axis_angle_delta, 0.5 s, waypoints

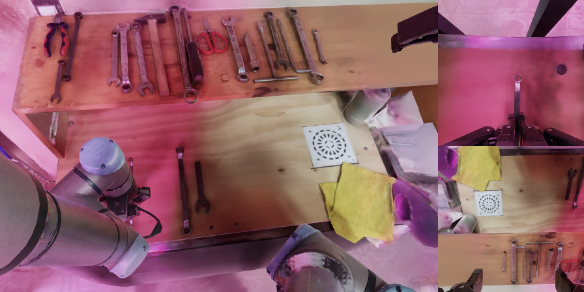R 375 -372 583, 48 1 -87, 2 100 3, 88. L 350 151 50, 0 0 -100, 1 100 0, 7. Camera 71 1 902, 45 -13 -88, -14 -99 7

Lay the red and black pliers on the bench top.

left position: 0.2 0.1 -3.1; rotation: 0.01 0.08 1.00 0.4; gripper: 2.1
